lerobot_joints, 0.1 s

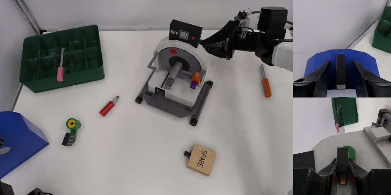R joints 2 122 86 5 -60 62, 490 -123 180, 40 88 -26, -10 -24 -97, 16. L joints 40 13 19 -11 -2 1, 179 466 219, 74 66 -9, 67 -75 0, 36. Camera -3 6 703, 50 7 -86, 4 -100 -5
{"right_j1.pos": 2.4, "right_j2.pos": 122.0, "right_j3.pos": 85.7, "right_j4.pos": 4.8, "right_j5.pos": -59.6, "right_j6.pos": 62.3, "right_grip.pos": 19, "left_j1.pos": 39.9, "left_j2.pos": 13.1, "left_j3.pos": 18.7, "left_j4.pos": -10.6, "left_j5.pos": -2.1, "left_j6.pos": 0.6, "left_grip.pos": 42}

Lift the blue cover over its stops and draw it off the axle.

{"right_j1.pos": 2.4, "right_j2.pos": 122.0, "right_j3.pos": 85.7, "right_j4.pos": 4.8, "right_j5.pos": -59.6, "right_j6.pos": 62.3, "right_grip.pos": 4, "left_j1.pos": 39.3, "left_j2.pos": 17.7, "left_j3.pos": 29.5, "left_j4.pos": -21.5, "left_j5.pos": -2.7, "left_j6.pos": 0.2, "left_grip.pos": 42}
